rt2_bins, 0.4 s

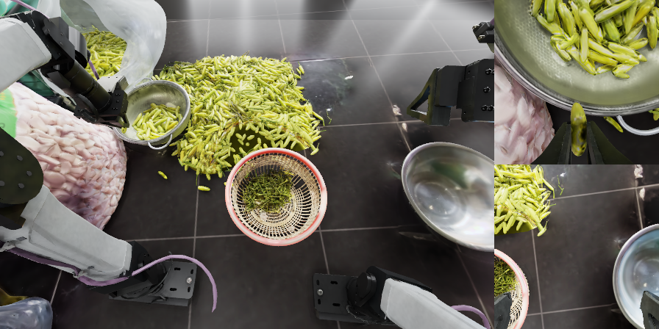R 272 -276 317, 48 1 -88, 0 -100 -1, 90. L 350 364 144, 10 3 -99, 12 -99 -2, 10. Camera 48 -2 562, 43 6 -90, 7 -100 -4

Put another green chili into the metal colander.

0 128 128 128 128 128 128 0 171 124 110 128 127 97 236
